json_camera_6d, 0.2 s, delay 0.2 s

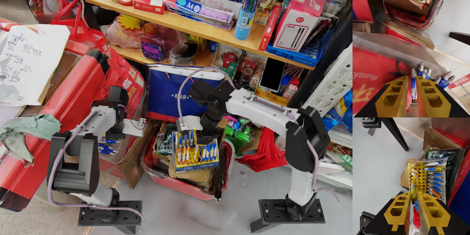R 76 77 925, -30 64 71, -17 -77 62, 11. L -221 55 1006, -13 31 94, -4 95 -32, 12. Camera 959, 0 -49 -87
{"right": {"position": [0.076, 0.077, 0.925], "rotation": [-0.937, -0.067, -0.342, -0.171, -0.767, 0.618], "gripper": 0.011}, "left": {"position": [-0.221, 0.055, 1.006], "rotation": [0.991, 0.076, 0.110, -0.037, 0.948, -0.316], "gripper": 0.012}}

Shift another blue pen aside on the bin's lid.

{"right": {"position": [0.077, 0.090, 0.943], "rotation": [-0.950, -0.066, -0.306, -0.163, -0.731, 0.663], "gripper": 0.000}, "left": {"position": [-0.211, 0.057, 1.010], "rotation": [0.989, 0.070, 0.129, -0.027, 0.949, -0.314], "gripper": 0.011}}
